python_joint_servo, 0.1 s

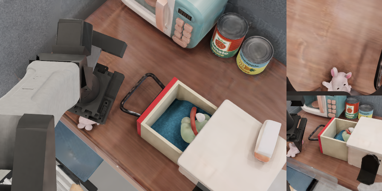R joints 38 88 40 -26 6 19, 197 149 14, 28 9 -95, 31 -95 1, 57. Camera 70 -109 770, 28 25 -93, 66 -75 0
arm.servo_j([0.663, 1.536, 0.698, -0.452, 0.106, 0.329])
arm.gripper.move(0.057)

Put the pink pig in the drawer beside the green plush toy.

arm.servo_j([0.660, 1.544, 0.696, -0.444, 0.105, 0.327])
arm.gripper.move(0.056)
